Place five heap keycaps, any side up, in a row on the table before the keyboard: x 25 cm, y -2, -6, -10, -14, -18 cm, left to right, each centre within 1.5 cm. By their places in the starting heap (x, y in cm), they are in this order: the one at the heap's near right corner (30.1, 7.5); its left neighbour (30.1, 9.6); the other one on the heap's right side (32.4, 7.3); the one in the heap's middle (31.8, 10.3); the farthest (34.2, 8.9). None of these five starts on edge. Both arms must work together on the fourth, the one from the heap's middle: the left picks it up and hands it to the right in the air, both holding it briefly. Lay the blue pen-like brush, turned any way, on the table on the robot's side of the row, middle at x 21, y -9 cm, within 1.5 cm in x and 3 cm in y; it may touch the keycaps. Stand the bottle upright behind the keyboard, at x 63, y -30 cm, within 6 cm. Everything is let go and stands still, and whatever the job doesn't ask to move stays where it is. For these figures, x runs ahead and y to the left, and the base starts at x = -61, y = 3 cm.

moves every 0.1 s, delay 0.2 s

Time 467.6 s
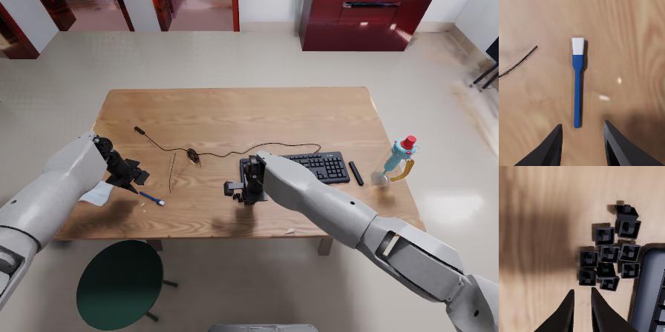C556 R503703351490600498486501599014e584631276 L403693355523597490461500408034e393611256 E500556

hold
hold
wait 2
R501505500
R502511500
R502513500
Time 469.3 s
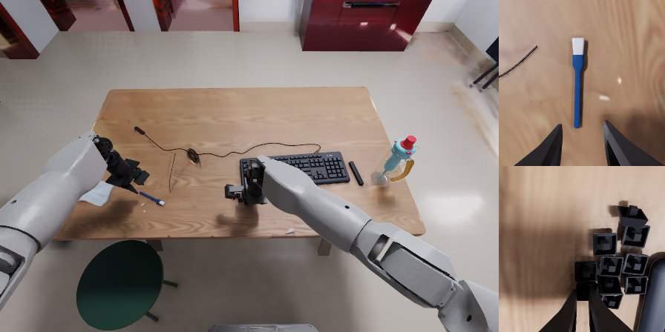C556 R503709351489599499487500599010e582633274 L403693355523597490461500408034e393611257 E500556

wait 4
R503493498
R507487496
R515479493
R524475491
R539481485
R549489479
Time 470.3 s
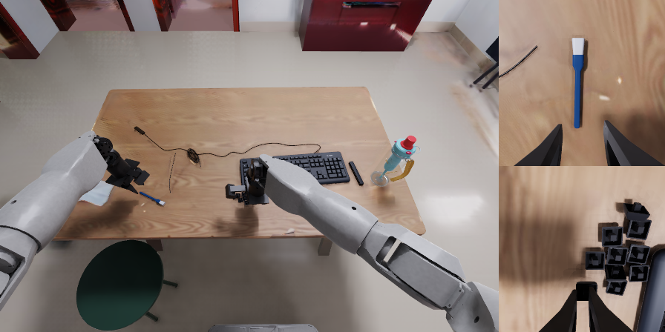C556 R506703348489599498486500599010e588633272 L403693355523597490461500408034e393611257 E500556

R550501477e543504470
R545508479500502499491e534505470
R528515485
R513518489
R502514496
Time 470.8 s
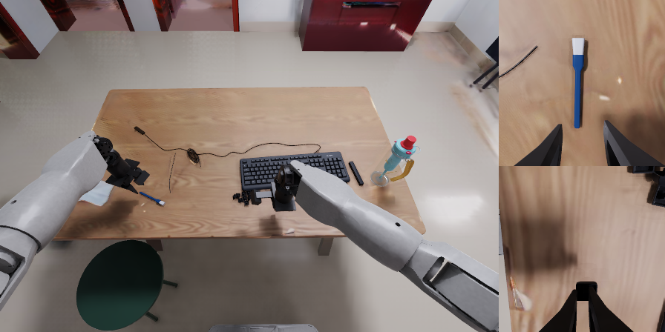C556 R528704340490600499488500599010e605634264 L403693355523597490461500408034e393611257 E500556

R499510499
R499506501
R497503502
R497500502
R498499502e496502498
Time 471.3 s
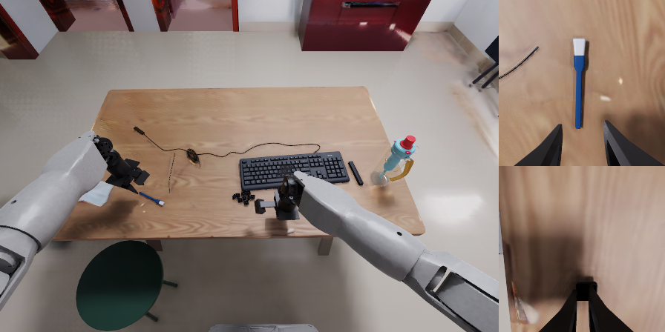C556 R531708336490599499490500599010e607635256 L406693356523597489459500409034e394611257 E500556

R499498503501500500514
R499498502501500500510
R499498501500499500508
R499498501
R500498502
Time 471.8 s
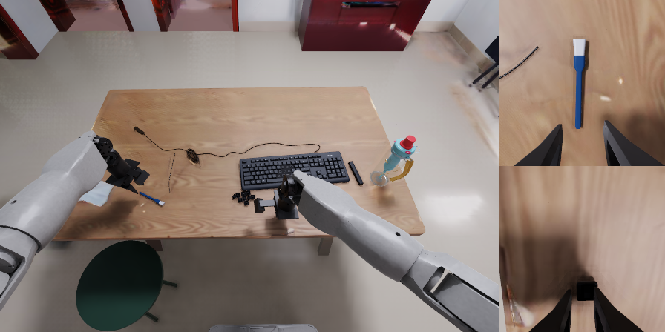C556 R530708336489599500490499599018e606635256 L406693356523597489459500409034e394611257 E500556

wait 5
R500489500
R500478500
R487469506
R475464515
R458470525502501500496
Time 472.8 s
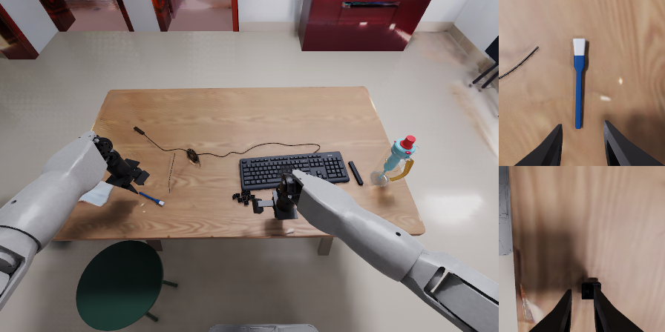C556 R528703335489599497489502599018e603635258 L406693356523597489459500409034e394611257 E500556

R442478528
R439487523e445499523
R446490519e449499518
R462498513
R475504508
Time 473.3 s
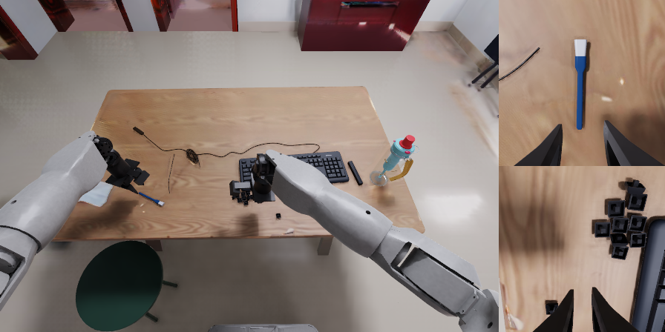C556 R506694347489599499490499599015e589633268 L406693356523597489459500409034e394611257 E500556

R491512506
R499516504
R500514501
R500512499
R500509499e493504493
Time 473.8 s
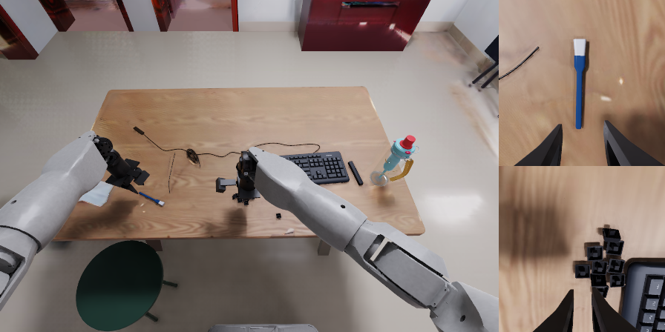C556 R501699349490599499490500599015e579633270 L406693356523597489459500409034e394611257 E500556

R498505499e492504493
R497503498
R498501498
hold
hold
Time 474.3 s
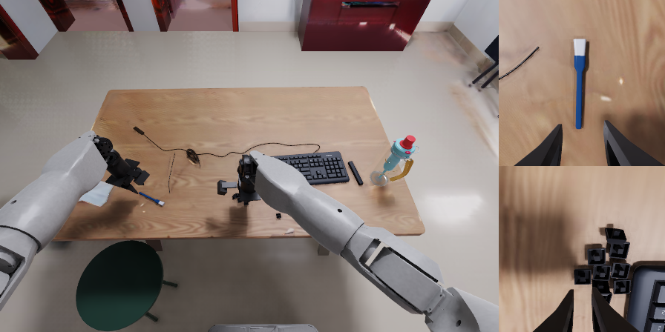C556 R500702349489599499490500599015e576634268 L406693356523597489459500409034e394611257 E500556

hold
R501506501
R501512501501499500500
R500514500
R499512498
R498508499
R498505500
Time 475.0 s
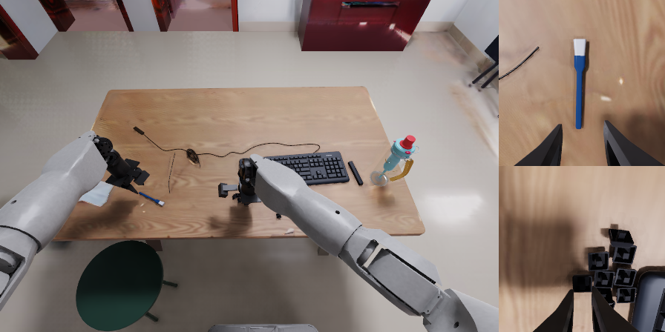C556 R501707349490599500489499599015e575635268 L406693356523597489459500409034e394611257 E500556

R499501501
R499500500
R500500500500500500485
R500500500500500500485
hold
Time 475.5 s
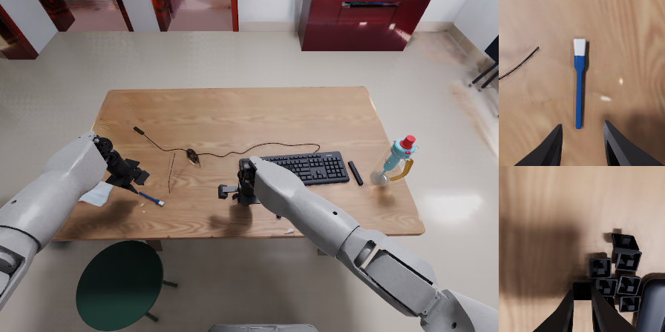C556 R501708350490599500489499599004e575635267 L406693356523597489459500409034e394611257 E500556

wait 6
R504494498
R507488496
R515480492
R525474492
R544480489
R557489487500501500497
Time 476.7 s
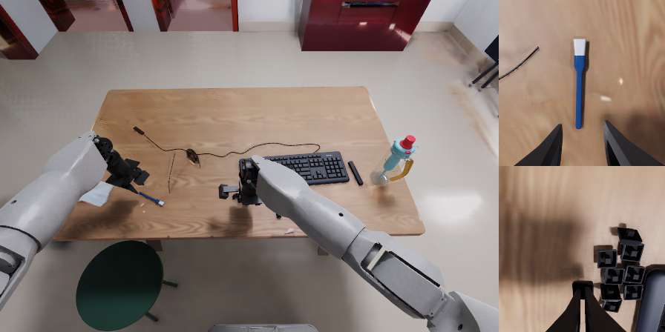C556 R504702347489599499488499599004e582635265 L406693356523597489459500409034e394611257 E500556

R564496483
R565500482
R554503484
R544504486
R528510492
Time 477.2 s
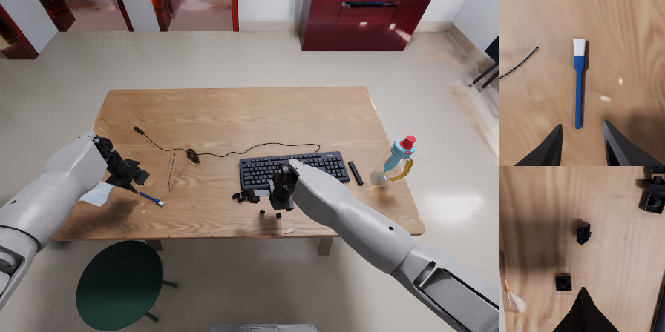C556 R532701340490599499489500599000e602636257 L406693356523597489459500409034e394611257 E500556

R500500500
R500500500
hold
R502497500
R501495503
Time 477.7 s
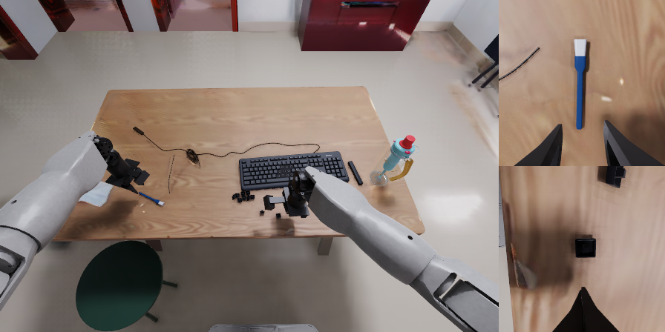C556 R538704337489599498489500599000e609636253 L406693356523597489459500409034e394611257 E500556

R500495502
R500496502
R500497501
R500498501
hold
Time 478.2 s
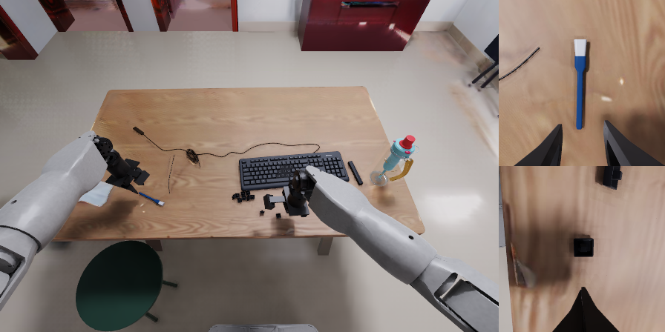C556 R538704338489599499489500599000e609635253 L406693356523597489459500409034e394611257 E500556

R500491500500501499514
R500483500500501498509
R490477502500503496520
R480475506501504495513
R464479509502504495516
R451484509502504495510
R450491507501503497506
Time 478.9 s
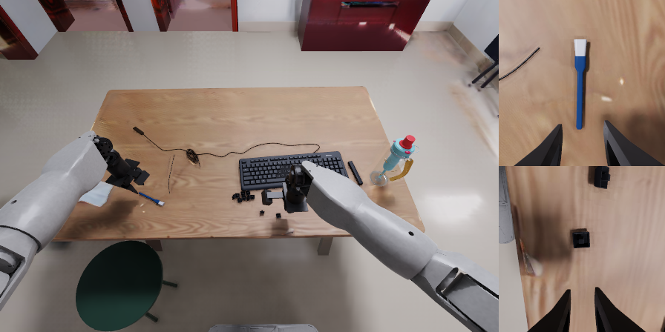C556 R535696339497600500496500600024e606634257 L406693356523597489459500409034e394611257 E500556

R456495507500501498500
R471501505
R482505505e477504501
R492511503e482507493
R496517498
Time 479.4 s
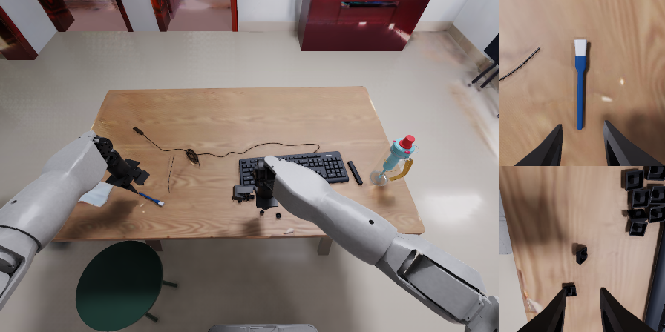C556 R516693342500600502497498600029e593634264 L406693356523597489459500409034e394611257 E500556

R497519493
R497516495
R497510498
R497507498e491505492
R497503498e492504493
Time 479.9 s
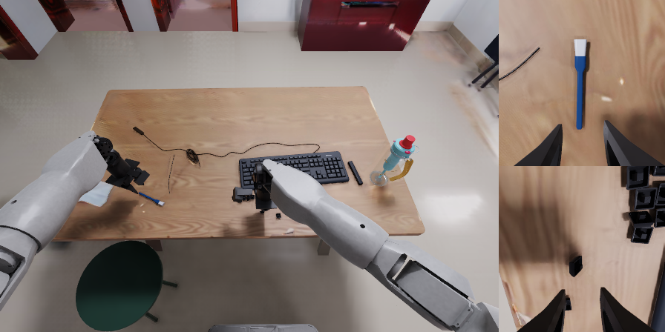C556 R516701342501600501498499600029e589637262 L406693356523597489459500409034e394611257 E500556

R496502497
R496502494
R497501496
R498501497
R498501497
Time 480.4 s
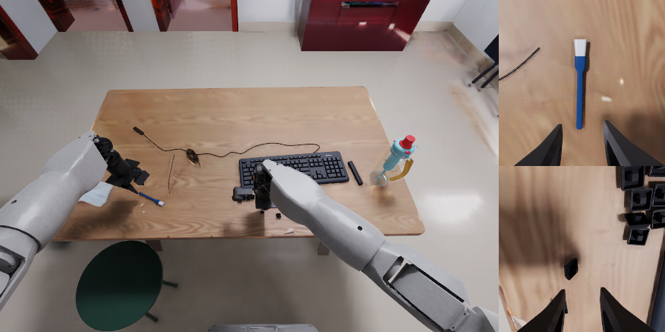C556 R516701343501600502498498600029e587638261 L406693356523597489459500409034e394611257 E500556

R498500498
R498500499
hold
hold
hold
hold
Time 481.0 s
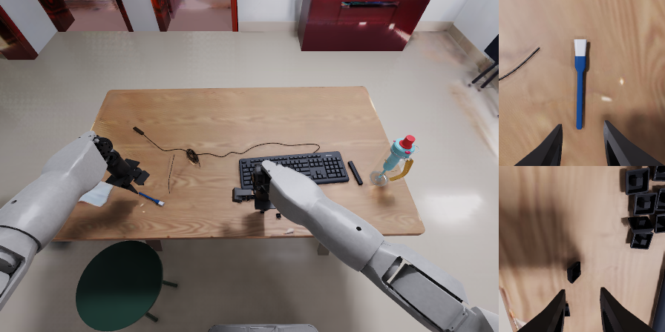C556 R516701342501600501498499600029e586638260 L406693356523597489459500409034e394611257 E500556

R499504497
R498510495
R498514494
R498515494
R498512497e489506489
R499509499e488506490
R498507499
R498505498
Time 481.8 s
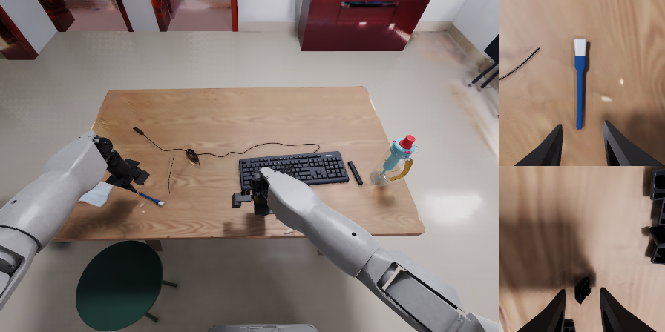C556 R516708341501600501498499600029e584640258 L406693356523597489459500409034e394611257 E500556

R499502500
hold
R500499502501500501471
R500499501500500501471
R500499500500501500485
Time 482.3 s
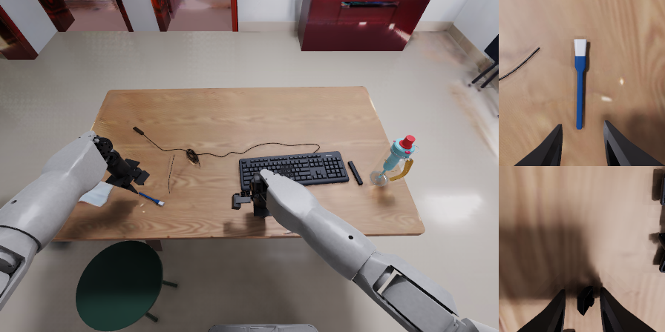C556 R515710340501600501498499600015e582641256 L406693356523597489459500409034e394611257 E500556

R500499500500501500489
R500499500500500500489
R500499500500500500489
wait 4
R500492500
R500485500
R512478500
R524475501501499501490
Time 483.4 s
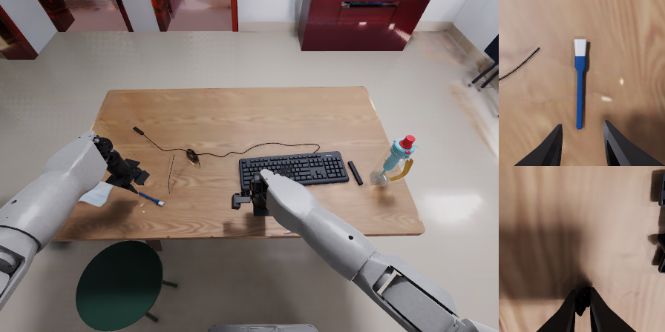C556 R514708339500600500498500600012e584641256 L406693356523597489459500409034e394611257 E500556

R544484500500498502490
R557492499500497503490e542498483
R556503495499497502490e538498481
R547511490
R529516492
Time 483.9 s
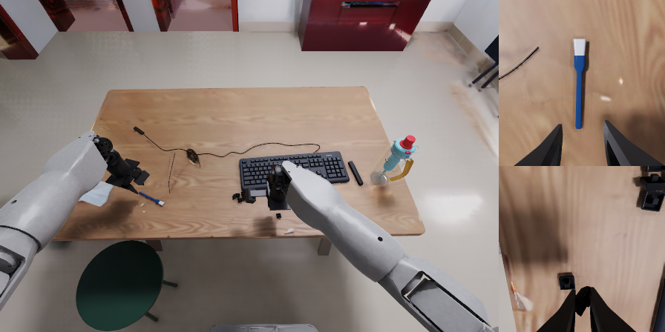C556 R531700340495600501494499600012e595640253 L406693356523597489459500409034e394611257 E500556

R516517496
R504514499
R501511499
R499507500
R498505500
